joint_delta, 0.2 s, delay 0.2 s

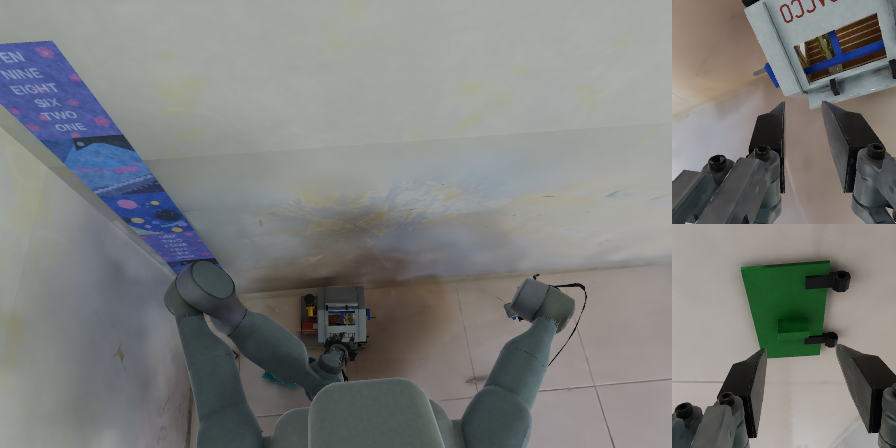R joints 7 51 -144 48 41 -6 -12, 365 -704 56, 8 -49 -87, 99 14 1, 45. L joints -22 -71 107 -131 67 21 68, 289 -9 275, 48 -26 -83, 49 87 1, 22. Camera 64 36 1572, 41 -3 -91, -8 -100 -1

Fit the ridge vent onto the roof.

R438509519423515528490501 L500500500500500500500499
